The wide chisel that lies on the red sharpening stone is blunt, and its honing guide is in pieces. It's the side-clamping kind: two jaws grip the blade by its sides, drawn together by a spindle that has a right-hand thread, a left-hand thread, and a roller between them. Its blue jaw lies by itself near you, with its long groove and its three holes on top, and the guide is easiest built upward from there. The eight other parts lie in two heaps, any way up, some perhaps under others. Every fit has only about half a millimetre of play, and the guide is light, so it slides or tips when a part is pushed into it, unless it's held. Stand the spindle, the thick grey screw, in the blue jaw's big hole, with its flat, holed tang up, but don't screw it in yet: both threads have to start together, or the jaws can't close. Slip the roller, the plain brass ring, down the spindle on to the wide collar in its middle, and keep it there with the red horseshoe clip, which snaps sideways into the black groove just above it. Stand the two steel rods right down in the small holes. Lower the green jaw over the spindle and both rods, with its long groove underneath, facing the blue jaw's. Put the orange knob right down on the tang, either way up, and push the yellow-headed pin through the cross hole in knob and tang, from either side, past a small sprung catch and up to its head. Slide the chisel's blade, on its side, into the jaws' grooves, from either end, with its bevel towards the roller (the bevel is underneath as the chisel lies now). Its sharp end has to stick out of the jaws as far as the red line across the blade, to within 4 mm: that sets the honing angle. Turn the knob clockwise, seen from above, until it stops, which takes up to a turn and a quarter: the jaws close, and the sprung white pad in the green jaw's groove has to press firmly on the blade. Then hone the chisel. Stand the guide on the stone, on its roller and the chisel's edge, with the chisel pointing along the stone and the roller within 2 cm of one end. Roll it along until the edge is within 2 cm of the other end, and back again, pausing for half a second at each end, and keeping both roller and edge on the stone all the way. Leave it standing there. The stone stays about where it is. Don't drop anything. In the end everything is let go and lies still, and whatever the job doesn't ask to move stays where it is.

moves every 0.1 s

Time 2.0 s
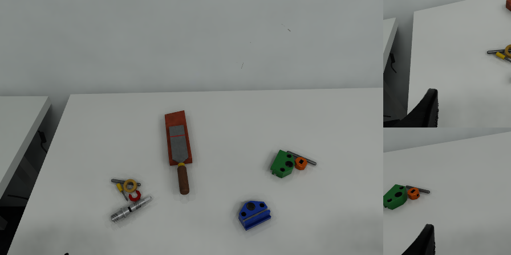C547 R584607289508534594598513487100 L434609289502536593598520490100

L503501502493503503500
L506502503487506507500
L509501506483509509500
L511501508482511510500
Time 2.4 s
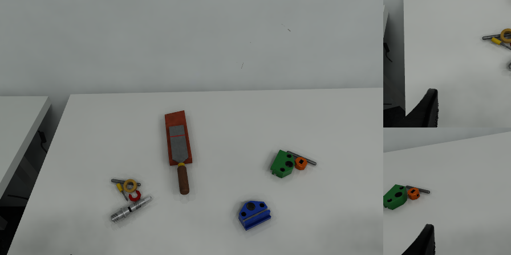C547 R584607289508534594598513487100 L436610290505549587595524481100

L512503511481512509460
L513504513481513509460
L513506516481515508460
L514508518482516506464
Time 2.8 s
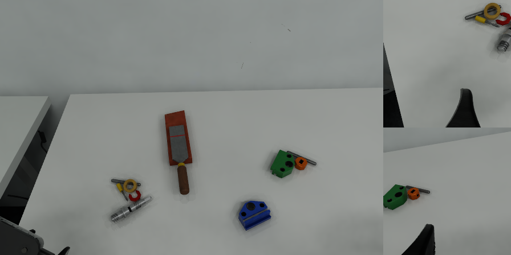C547 R584607289508534594598513487100 L439612294509568573588529462047

L516512521482516503476
L517514523482517502491
L517518525483517501500
L516521526483517500500
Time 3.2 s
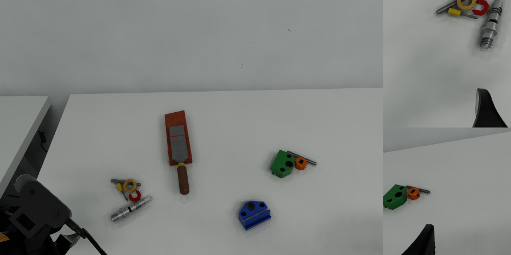C547 R584607289508534594598513487100 L443617301518582555578522441031

L516525527484517499500
L515526525486516498500
L513523520489512497500
L511519515492509496500
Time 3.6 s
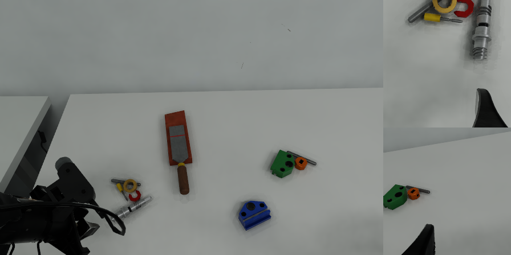C547 R584607289508534594598513487100 L447626309526589537567511426031

L509517512493507496500
L508515510494506496500
L507512508496505497500
L507510507496504497500
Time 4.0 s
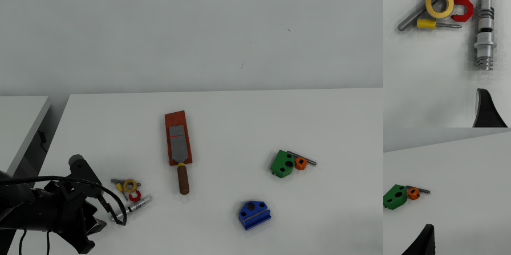C547 R584607289508534594598513487100 L448632312529591531562506422031

L506508506497503497500
L506507506497503497500
L506507505497503497500
L506507505497503497500
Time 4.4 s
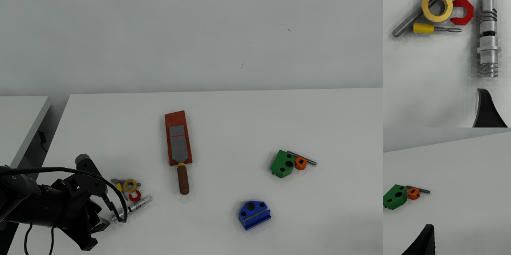C547 R584607289508534594598513487100 L449634314531591527559504419031

L506505504497502497500
L505502502498501497500
L504500501
L504500500
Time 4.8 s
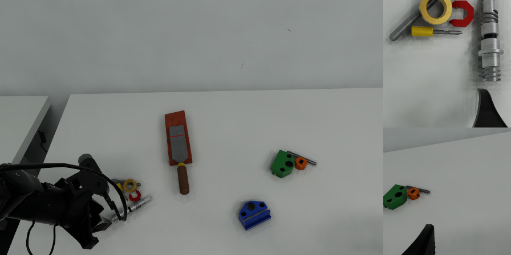C547 R584607289508534594598513487100 L449635314532591526557503418031

L504500500
L504500500
L503499501
L502499501
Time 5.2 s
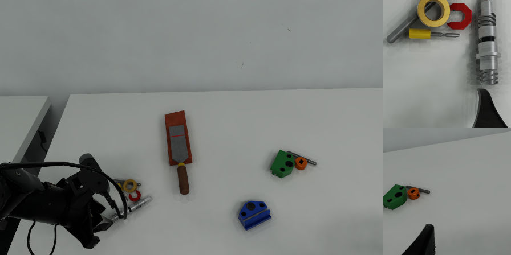C547 R584607289508534594598513487100 L450635314534591525558501418031

hold
hold
hold
L504505505
L507509509
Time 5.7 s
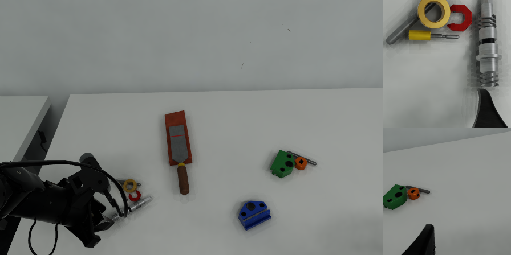C547 R584607289508534594598513487100 L451636315534591524558499419031

L508511512
L507510512
L505509509
L503508506
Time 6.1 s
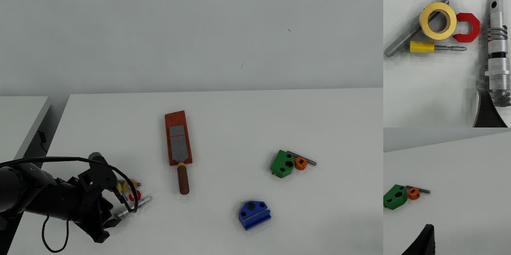C547 R584607289508534594598513487100 L453640318535591524559499419031

L502508504
L502509503
L502509502
L502508501
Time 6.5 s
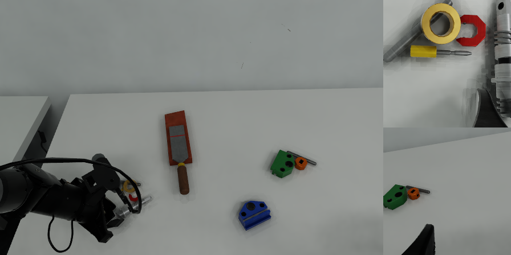C547 R584607289508534594598513487100 L453642319535591525559500419031

L501505500
L500504498
L500503498
L500502498
